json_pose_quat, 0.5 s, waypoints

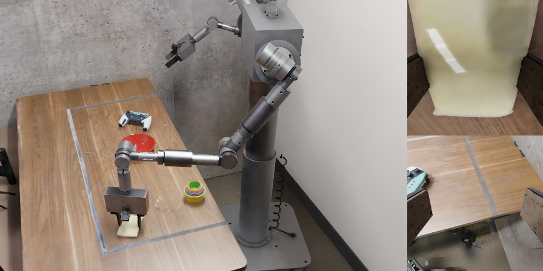R 430 -456 233, 77 -3 -64, -2 -100 2, 78. L 610 483 17, 0 0 -100, 98 -20 0, 64. Base. Camera 452 1744 1267, -8 -82 -56, -100 9 0
{"right": {"position": [0.430, -0.456, 0.233], "rotation": [0.013, 0.906, -0.006, 0.422], "gripper": 0.078}, "left": {"position": [0.610, 0.483, 0.017], "rotation": [0.003, 0.774, 0.633, 0.000], "gripper": 0.064}, "base": [0.000, 0.000, 0.000]}

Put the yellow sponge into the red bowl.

{"right": {"rotation": [0.012, 0.906, -0.005, 0.422]}, "left": {"position": [0.608, 0.485, 0.042], "gripper": 0.060}, "base": [0.000, 0.000, 0.001]}
